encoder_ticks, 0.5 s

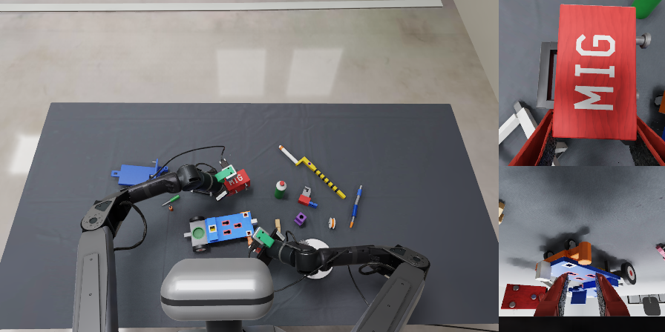R joints 6 132 -40 -68 -60 47, 335 -87 81, 42 56 -72, -81 59 -1, 34. L joints -25 164 -97 18 52 -6, 541 20 86, 23 -46 -86, -88 -47 2, 52. Camera 65 -30 1208, 45 -3 -89, -3 -100 2
2111,3555,1596,1279,1368,2585,34,1761,3914,944,2254,2639,1975,52

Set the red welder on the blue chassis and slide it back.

2111,3555,1596,1279,1368,2585,34,1763,3821,1038,2220,2580,2035,11
